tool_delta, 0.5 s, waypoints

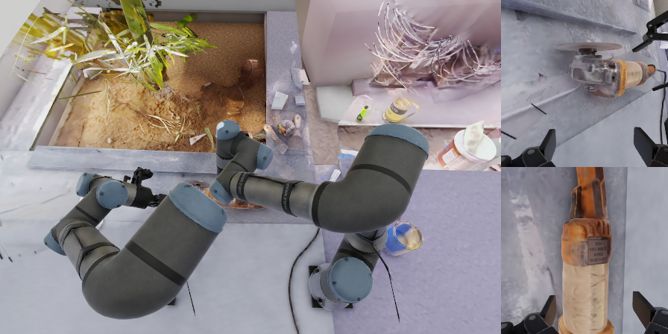R -78 947 412, -6 96 -29, 0 -29 -96, 88. L -267 933 358, 69 72 7, 71 -67 -19, 88. Camera 1026, 1 87 49, 100 -2 0

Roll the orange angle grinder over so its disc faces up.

R498492499480500500499 L499500501499500500500
